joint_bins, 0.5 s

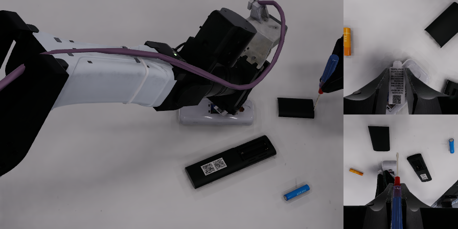R joints 0 94 76 -73 -9 92, 286 -247 128, -1 15 -99, -100 4 2, 13. L joints -54 121 80 1 -4 -3, 335 -117 40, 51 -56 -65, -74 -67 -1, 24. Camera -124 7 696, 53 -1 -85, -2 -100 0

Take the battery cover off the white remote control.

128 128 128 128 128 128 0 128 128 129 127 130 128 48
